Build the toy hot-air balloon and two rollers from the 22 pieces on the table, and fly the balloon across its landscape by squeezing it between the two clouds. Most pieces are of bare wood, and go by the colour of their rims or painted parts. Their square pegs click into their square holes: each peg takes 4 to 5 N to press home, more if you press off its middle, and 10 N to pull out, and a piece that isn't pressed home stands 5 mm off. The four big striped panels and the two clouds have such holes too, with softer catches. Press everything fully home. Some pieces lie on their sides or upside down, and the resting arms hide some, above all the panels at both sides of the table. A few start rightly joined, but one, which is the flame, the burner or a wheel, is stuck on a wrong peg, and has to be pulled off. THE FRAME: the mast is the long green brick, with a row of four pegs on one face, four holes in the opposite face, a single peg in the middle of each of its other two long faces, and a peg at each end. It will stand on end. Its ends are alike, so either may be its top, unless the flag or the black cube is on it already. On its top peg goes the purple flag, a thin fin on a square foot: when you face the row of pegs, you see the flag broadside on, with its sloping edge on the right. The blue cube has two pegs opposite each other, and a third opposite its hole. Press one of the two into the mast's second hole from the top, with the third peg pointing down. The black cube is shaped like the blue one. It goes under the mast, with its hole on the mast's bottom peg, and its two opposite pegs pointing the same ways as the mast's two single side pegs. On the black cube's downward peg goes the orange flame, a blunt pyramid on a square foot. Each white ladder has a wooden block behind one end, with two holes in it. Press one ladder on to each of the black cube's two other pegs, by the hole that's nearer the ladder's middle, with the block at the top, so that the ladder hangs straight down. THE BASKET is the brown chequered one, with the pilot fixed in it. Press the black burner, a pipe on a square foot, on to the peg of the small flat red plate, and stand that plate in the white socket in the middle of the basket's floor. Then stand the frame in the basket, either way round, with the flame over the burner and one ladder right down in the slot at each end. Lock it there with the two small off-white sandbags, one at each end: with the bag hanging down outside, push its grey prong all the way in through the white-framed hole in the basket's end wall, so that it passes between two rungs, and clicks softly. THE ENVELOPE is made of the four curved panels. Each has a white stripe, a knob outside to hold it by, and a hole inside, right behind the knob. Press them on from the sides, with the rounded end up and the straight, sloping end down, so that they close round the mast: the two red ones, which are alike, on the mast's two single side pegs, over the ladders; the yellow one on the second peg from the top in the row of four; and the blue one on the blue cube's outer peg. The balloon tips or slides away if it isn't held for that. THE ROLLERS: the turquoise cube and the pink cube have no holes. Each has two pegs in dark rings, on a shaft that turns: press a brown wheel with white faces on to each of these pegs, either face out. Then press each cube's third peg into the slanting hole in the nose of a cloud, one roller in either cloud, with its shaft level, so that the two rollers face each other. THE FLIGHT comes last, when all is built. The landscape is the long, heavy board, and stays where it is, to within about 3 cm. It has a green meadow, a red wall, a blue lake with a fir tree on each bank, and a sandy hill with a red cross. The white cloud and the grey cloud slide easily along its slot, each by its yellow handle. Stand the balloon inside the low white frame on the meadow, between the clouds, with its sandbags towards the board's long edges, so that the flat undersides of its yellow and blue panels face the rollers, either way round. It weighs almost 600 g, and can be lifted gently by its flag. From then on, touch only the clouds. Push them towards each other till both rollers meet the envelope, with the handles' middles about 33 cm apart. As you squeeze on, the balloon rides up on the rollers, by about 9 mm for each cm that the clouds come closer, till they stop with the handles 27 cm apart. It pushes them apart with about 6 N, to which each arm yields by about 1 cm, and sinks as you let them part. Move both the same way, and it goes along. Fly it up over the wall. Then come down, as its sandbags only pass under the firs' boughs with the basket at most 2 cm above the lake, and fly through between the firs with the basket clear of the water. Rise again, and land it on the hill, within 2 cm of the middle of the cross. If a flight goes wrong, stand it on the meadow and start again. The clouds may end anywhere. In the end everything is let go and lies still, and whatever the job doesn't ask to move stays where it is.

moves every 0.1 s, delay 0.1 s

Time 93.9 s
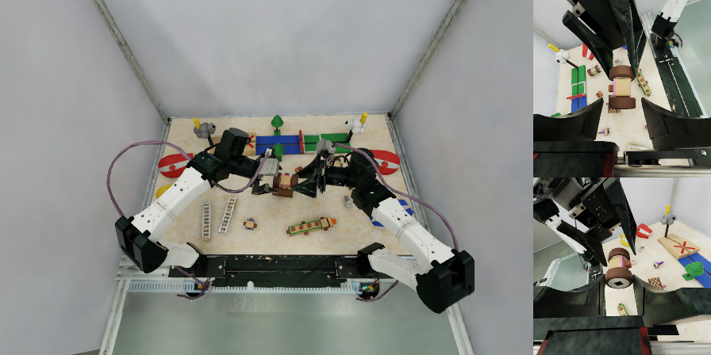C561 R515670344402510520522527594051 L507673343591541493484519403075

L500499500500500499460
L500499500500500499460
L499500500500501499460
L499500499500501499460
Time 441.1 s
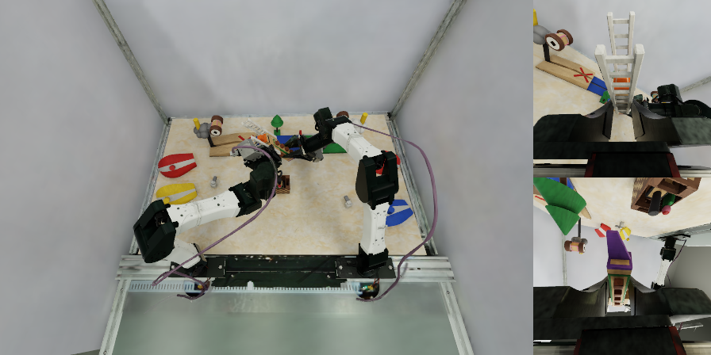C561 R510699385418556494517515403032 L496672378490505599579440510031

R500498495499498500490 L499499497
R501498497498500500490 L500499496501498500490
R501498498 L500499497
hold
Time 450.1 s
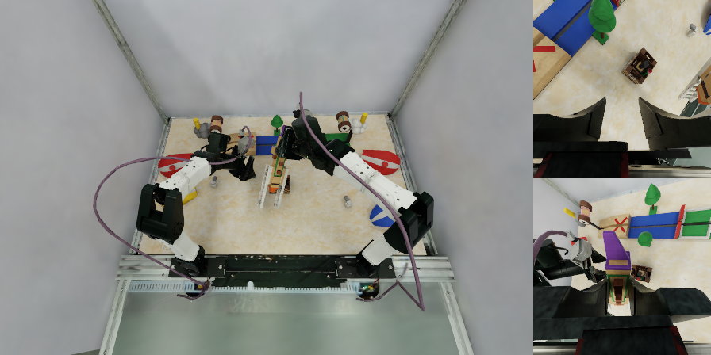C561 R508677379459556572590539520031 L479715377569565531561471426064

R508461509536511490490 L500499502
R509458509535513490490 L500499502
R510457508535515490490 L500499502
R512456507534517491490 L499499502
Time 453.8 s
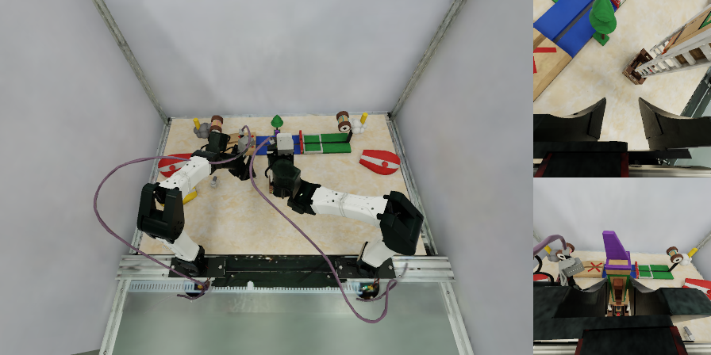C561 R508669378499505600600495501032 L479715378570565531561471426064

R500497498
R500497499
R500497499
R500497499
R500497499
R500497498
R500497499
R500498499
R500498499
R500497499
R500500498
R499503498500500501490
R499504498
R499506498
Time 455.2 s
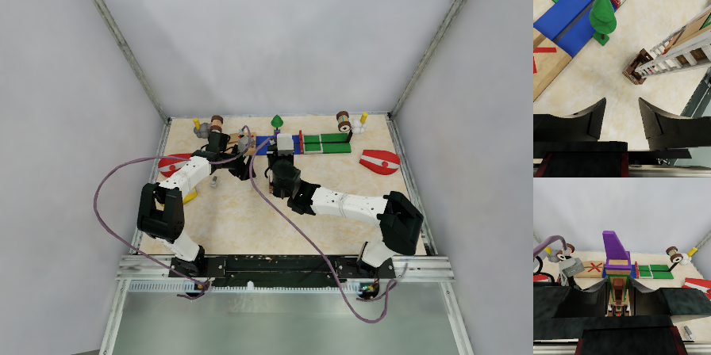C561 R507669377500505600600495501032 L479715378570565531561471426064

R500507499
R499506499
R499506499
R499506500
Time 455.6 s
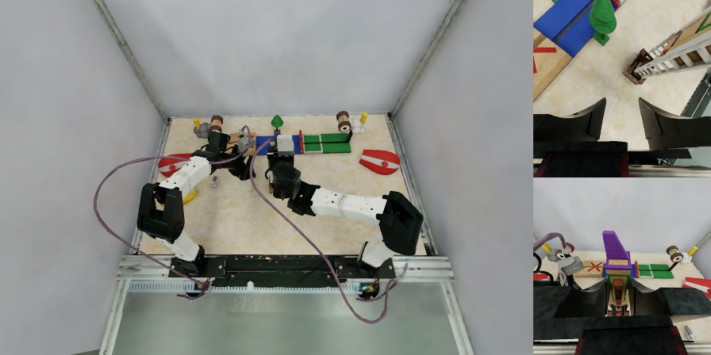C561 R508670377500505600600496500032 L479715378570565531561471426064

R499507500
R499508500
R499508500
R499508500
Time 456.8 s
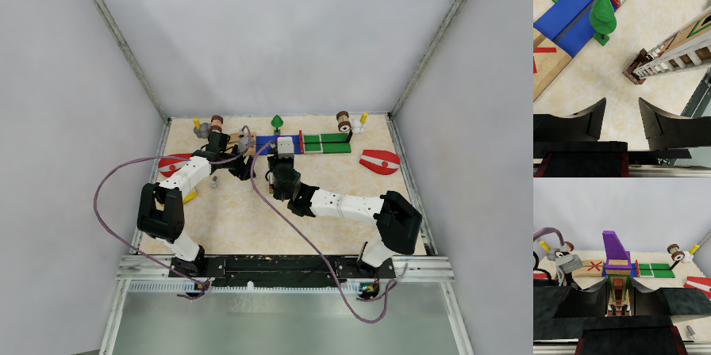C561 R508672377500504600600496500032 L479715378570565531561471426064

R499505500
R499504500
R499503500
R499503500
R499503500
R499503500
R499503500
R500502500
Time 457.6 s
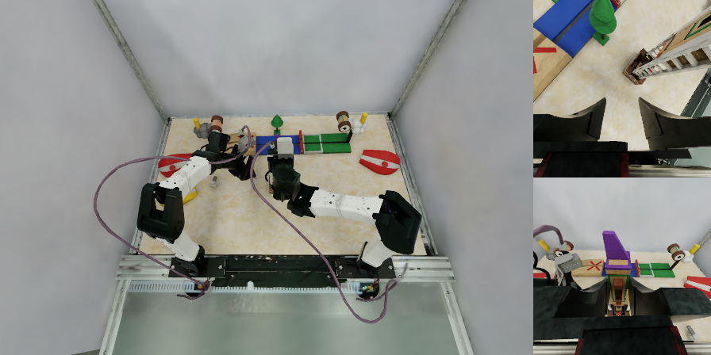C561 R507673377500505600600495500032 L479715378570565531561471426064

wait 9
R500500500
R500500500
R500501500
hold
hold
hold
hold
R499500500
R499501500
hold
R500502500
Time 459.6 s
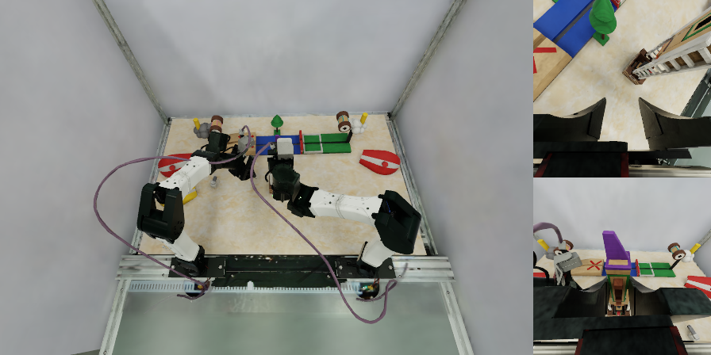C561 R508674377500505600600496500032 L479715378570565531561471426064

R500502500
R500502500
hold
hold
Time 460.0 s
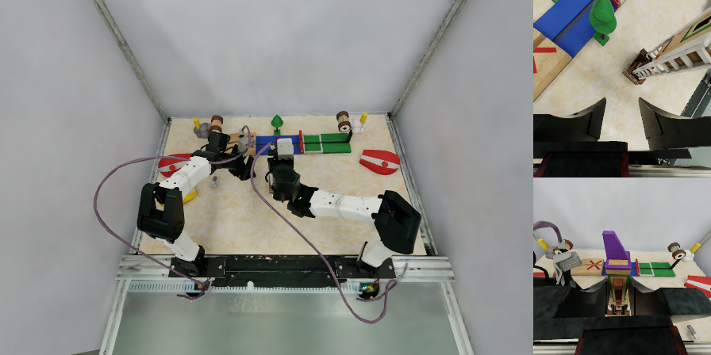C561 R508674377500505600600496500032 L479715378570565531561471426064

hold
R499502500
R499503500
R499503500
R499503500
R500502500
R500502500
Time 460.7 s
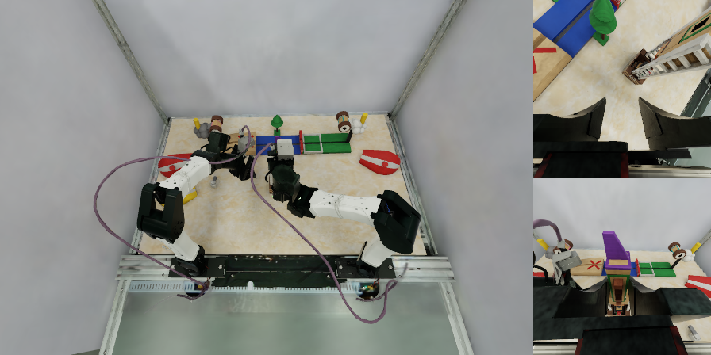C561 R508675377500505600600496500032 L479715378570565531561471426064

hold
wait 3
R499503500
R500506500
R500509500
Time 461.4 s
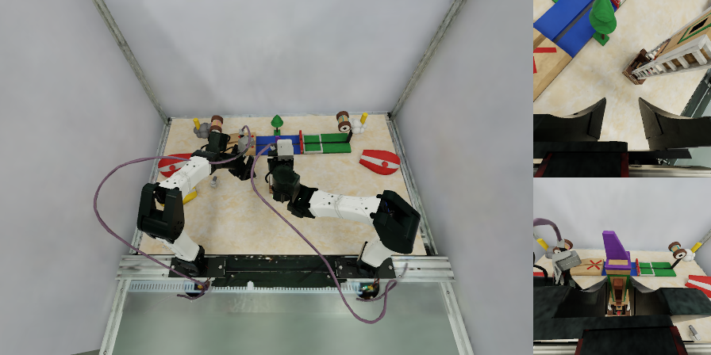C561 R508676377500505600600496500032 L479715378570565531561471426064

R500510500
R500509501
R500509501
R500509501
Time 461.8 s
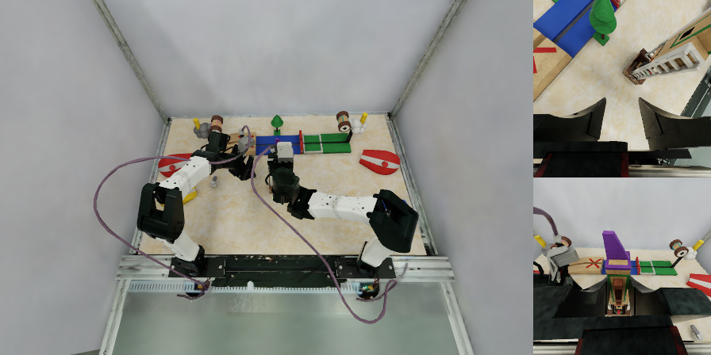C561 R508679377500505600600496500032 L479715378570565531561471426064

R500509501
R500508501
R500508501
R500508501
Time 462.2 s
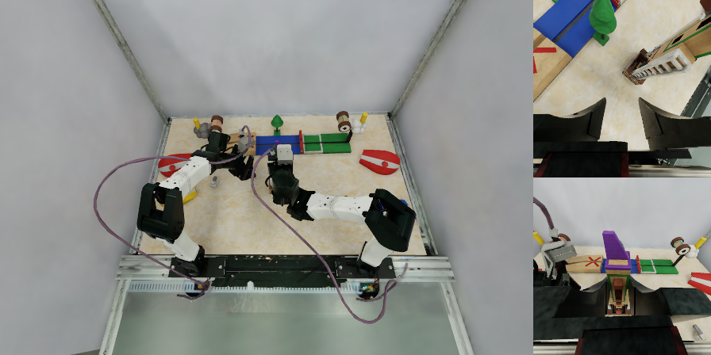C561 R508682377500505600600496500032 L479715378570565531561471426064

R500508501
R500508501
R500508502
R501505502
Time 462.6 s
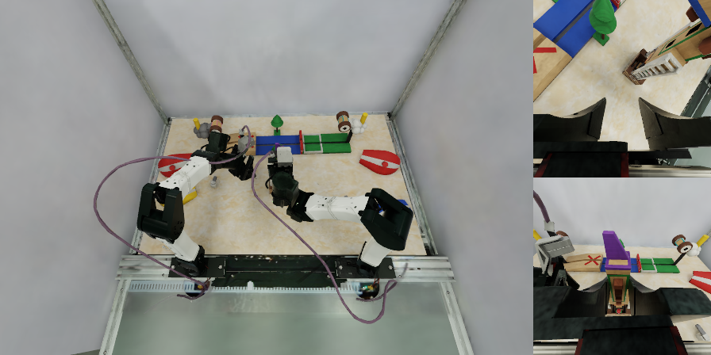C561 R507685377500505600600496500032 L479715378570565531561471426064

R501502501
hold
hold
hold
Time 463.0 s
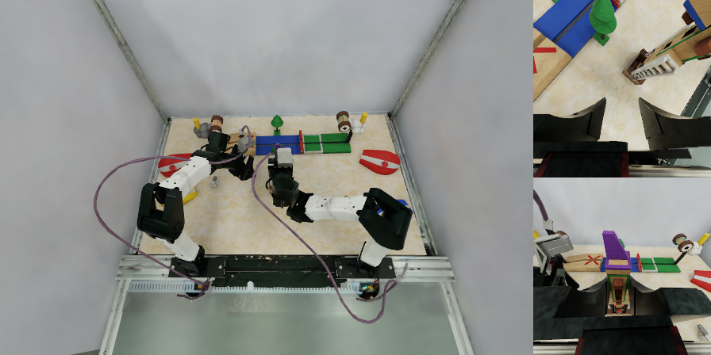C561 R508685377500505600600496500032 L479715378570565531561471426064

R501501502
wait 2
R500501500500500499540
R500501500500500499540
R499501500500500499540
R500503500499500498513
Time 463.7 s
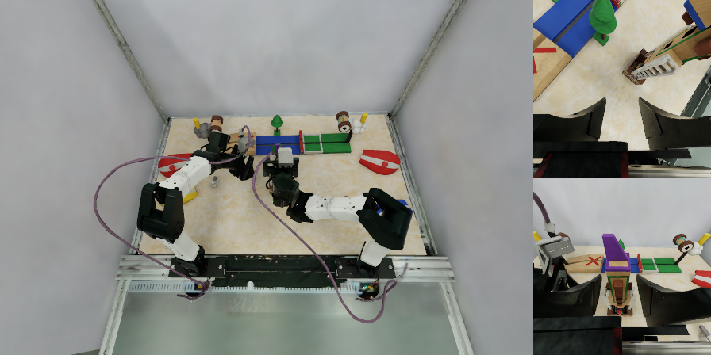C561 R507685377500504600600498500071 L479715378570565531561471426064

R501505500498500497510
R501505500498500497506
R501505500498500497500
R500505500498500497500
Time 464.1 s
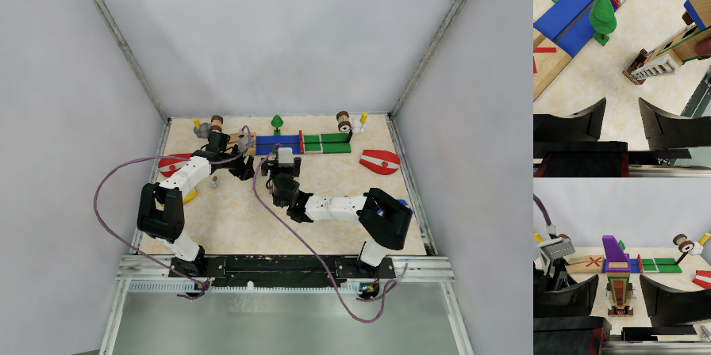C561 R507684377500503600600499500080 L479715378570565531561471426064

R500505500498500497500
R500505500498500497500
R501505500498500497500
R501505500498500497500
R500505500498500497500
R500505500498500497500
R500505500498500497500
R500505500498500497500
R500505500498500497500
R500504500499500497500
R500502500
hold
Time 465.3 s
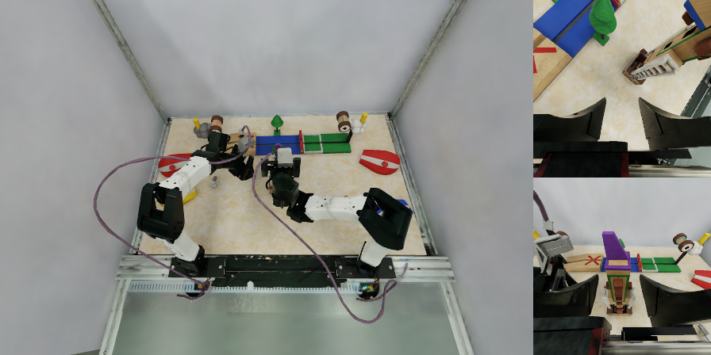C561 R507685377500505600600497500080 L479715378570565531561471426064

hold
R499500488 L485501500503494500500
R499500476 L470502500507488501500
R500500476 L469502499507487501500
R503499470 L462497500511484502492
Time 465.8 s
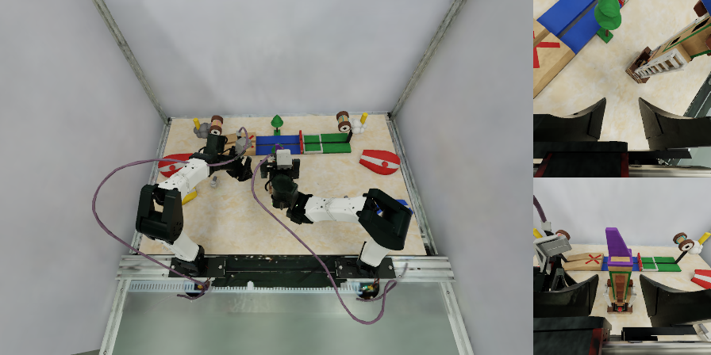C561 R505687373498506600600495502080 L473718377567565537566472430064

R507493469 L462492505515482502492
R510490475501503502500 L467495503512485502495
R510489469499502499500 L463496504512482502500
R512491465497502495500 L460496506514481502500
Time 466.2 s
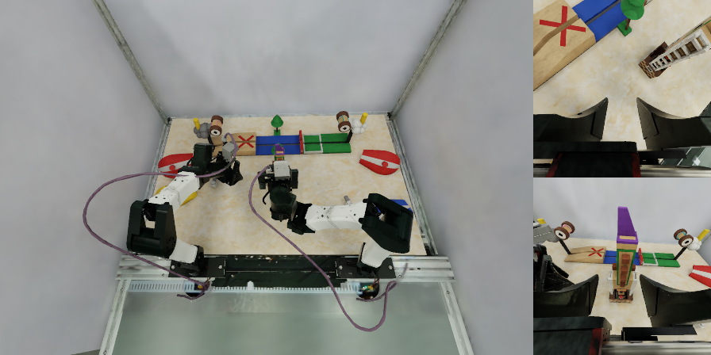C561 R505687365497506600600494503080 L464717378560561552575480437056

R512494469497502494500 L466499503511484502500
R524504474493501490493 L462497503512483502493
R538514482490502485493 L462494506514482502493
R538516487490502485494 L466496504512484501494
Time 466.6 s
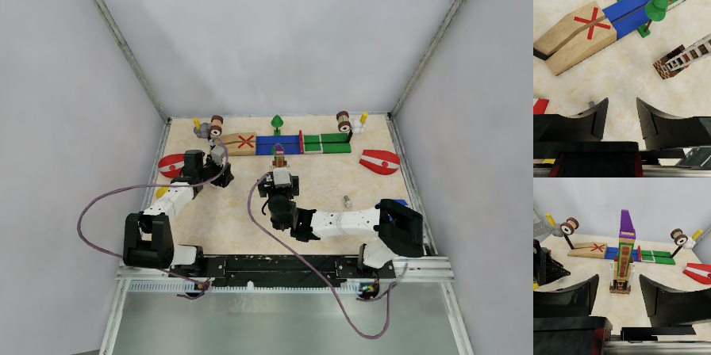C561 R507686357496511599599488506074 L453718378550556566584487447050

R543518491488501484494 L463496503512483502500
R545523495486500483495 L461494505514482502500
R541524497487500485500 L465496503512484502500
R544525496485499486495 L469505502512484502500
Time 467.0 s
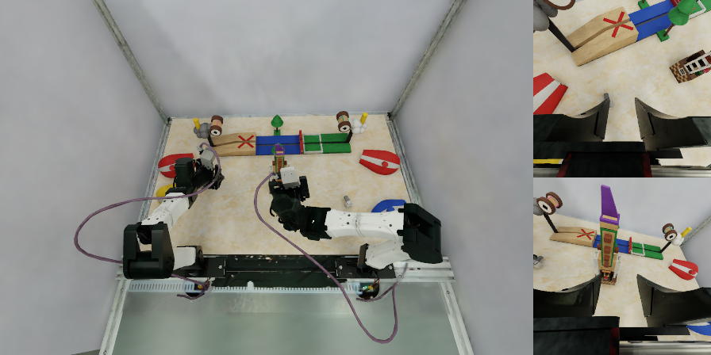C561 R518689355499522597597476506069 L442719378538550578591492460049

R544527494482498486495 L475512504512484502500
R539524495484498488500 L480514503511486501500
R541524494482498489494 L484518504508489501500
R541525493480497490494 L488518508507492501500
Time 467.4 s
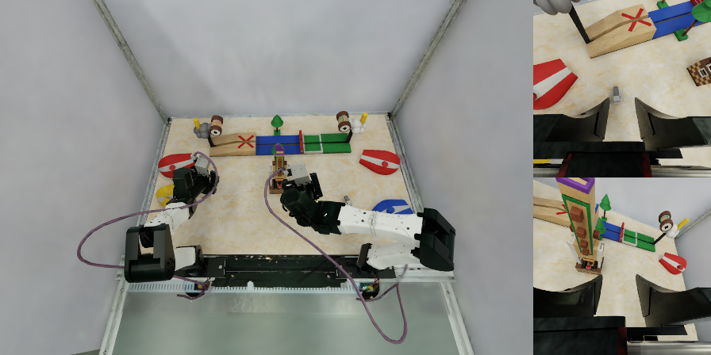C561 R529694355501536593594468511063 L437725377529546584595496469049

R536523493482497492500 L492515507506495500500
R539524493481497493495 L494509504505496500500
R539525491479497494495 L494499503505496500500
R534523492481497494500 L495493504506496500500
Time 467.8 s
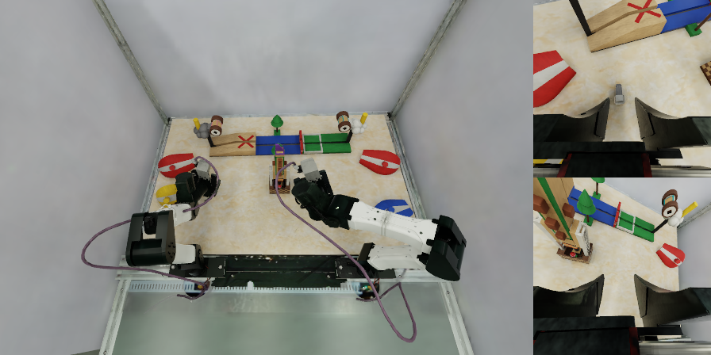C561 R540699355503552585592466517055 L436729379528544585596497471049

R536523491480497495495 L495496501504496500500
R536523490478495497495 L496499499502497500500
R530519491482496498500 L496501498501497500500
R533519491480496500500 L496502497500497500500
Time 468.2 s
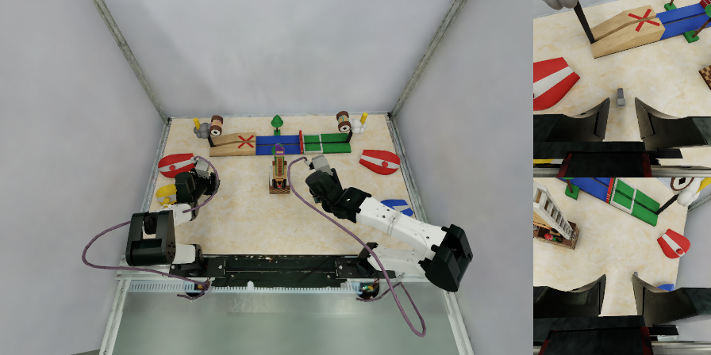C561 R553705355507567574592468521050 L436728380527541587596498471049

R531520490479495501500 L496502497500497500500
R524517490482495502500 L496502497500497500500
R528516492482496504500 L496502497500497500500
R527516492481495506500 L496502497500497500500
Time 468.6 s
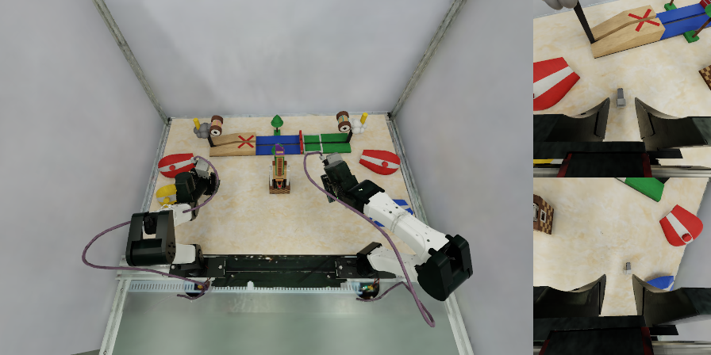C561 R562711354506580560593474525050 L436728380527542587596498471049

R520512494484495506500 L496502498500497500500
R524513495483497507500 L497501499
R520512496483495510500 L498498500
R515507499487496509500 L498497501
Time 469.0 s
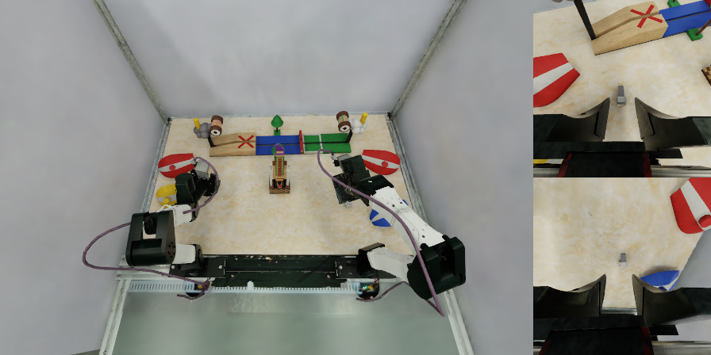C561 R572717351502590543595485526050 L436729379526542587596497473049

R513511500489497509500 L499498500
R503513500492495509500 L499498500
R502515501492496509500 L499498500
R503511502495498506500 L500498501
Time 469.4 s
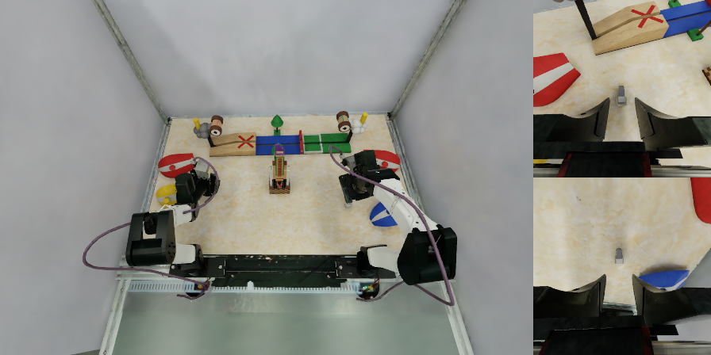C561 R578723351496595532597496525050 L435729379525542587596497473049

R499509503498497504500 L499497501
R496507504501496503500 L500497501
R497509504502497502500 L500497501
R498511503502497502500 L500497501
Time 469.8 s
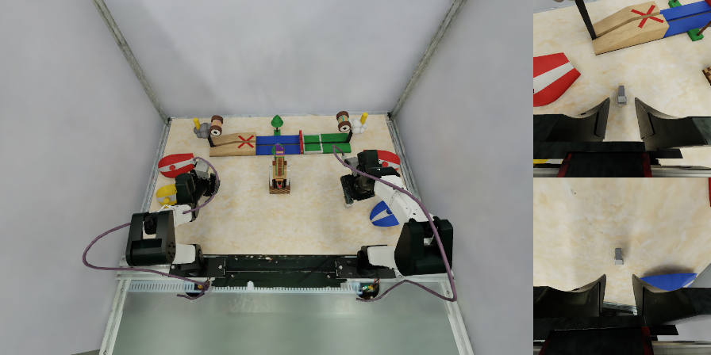C561 R578725351493595530597499526050 L435729379525542587596497473049

R499513501 L500497501
R499513501 L500497501
R499513502 L500497501
R499511501 L500498501
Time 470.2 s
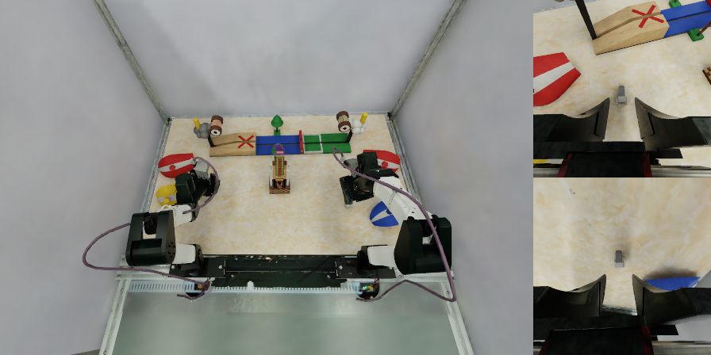C561 R578728351492595530596500526050 L435729379525542587596497474049

R499508501 L500498501
R499504501 L500498500
R499503501
R499503500
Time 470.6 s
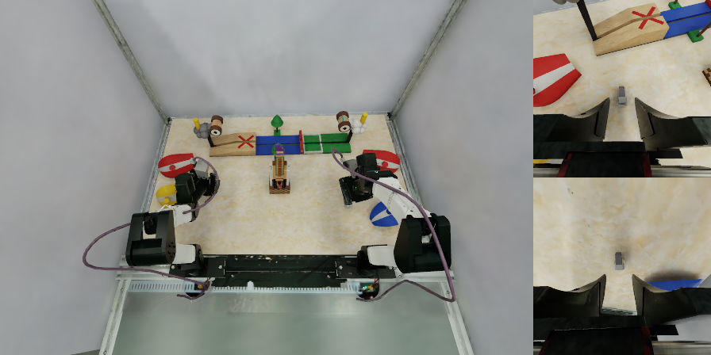C561 R578729351492595530596500527050 L435729379525542587596498474049

R499504500
R499503500
R500503500
R500503499
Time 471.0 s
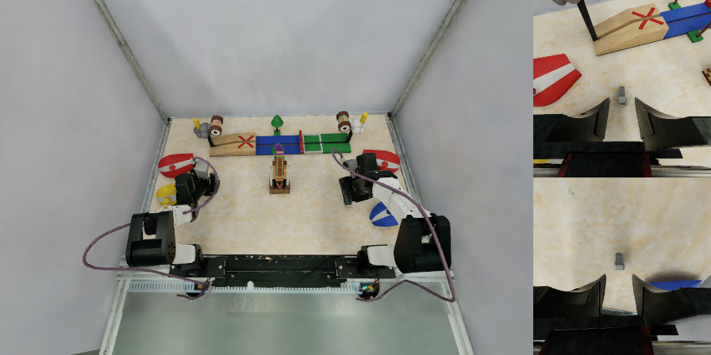C561 R577729352492595530596500527050 L435729379525542587596498474049

R500503499
R500503499
R500503499
R500503499
R500503499
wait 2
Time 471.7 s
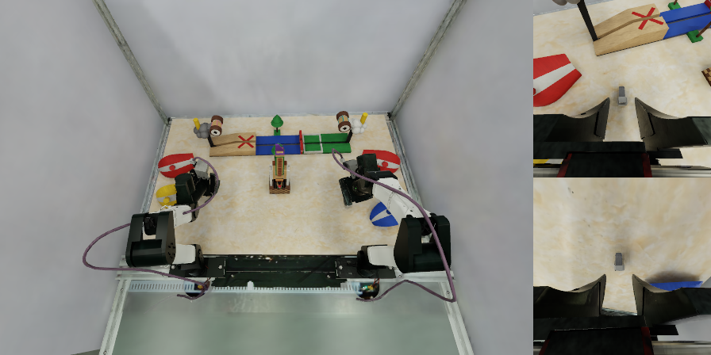C561 R578730351491595530596500528050 L435729379525542587596498474049

hold
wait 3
R500509500 L500509500
R500516500500499500500 L500516500500499500500
R500520500 L501521500
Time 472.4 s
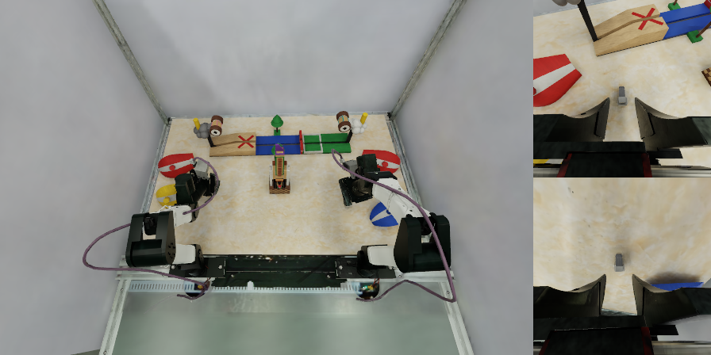C561 R577732351491595530596500528050 L435729379525541588596498474049

R500514501 L501519501
R500509505502499500500 L501512503502498500500
R500507507503498500500 L501507505503499500500
R500508505503498500500 L501509504
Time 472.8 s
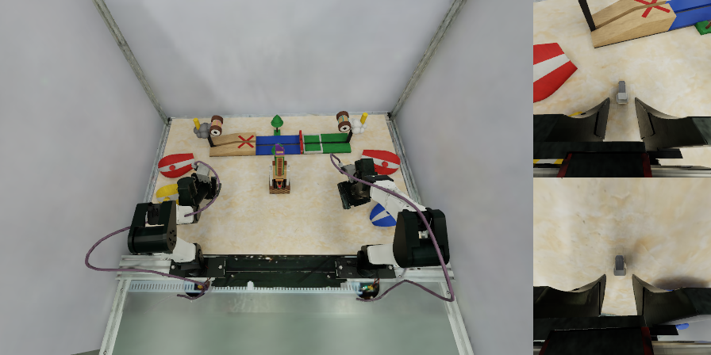C561 R577737351491595529596500529050 L435735378523542588597498476049

R500509503 L501511503
R500506503 L502508502
R500505504 L502508502501499500500
R500506504 L502508502
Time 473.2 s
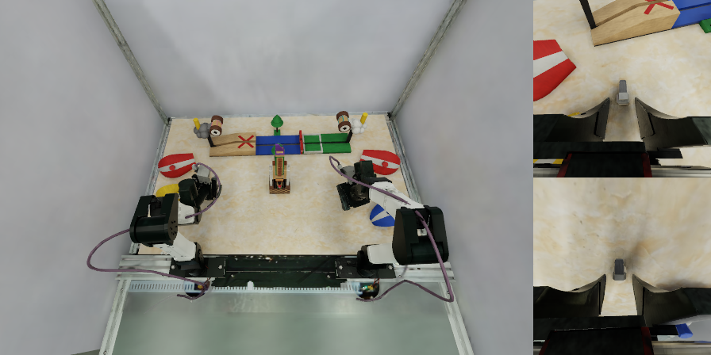C561 R578739351490595530595500531050 L434737379523541588597498476049

R500506503 L502510501
R500504502 L502508501
R500501503 L503505501
R500500503 L503502502
